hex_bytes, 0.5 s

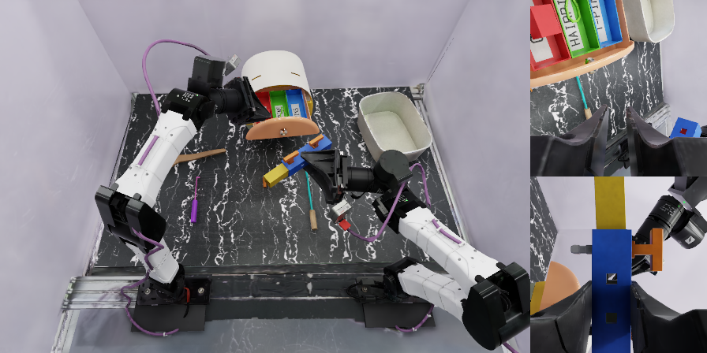R 75 638 408, -100 -3 9, 2 -100 -2, 32. L -22 636 556, 66 55 51, 70 -71 -13, 19. Camera 951, -2 86 50, 100 3 0

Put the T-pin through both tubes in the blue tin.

800800800800800800FFF58D88E5E74BC65B5D6C37
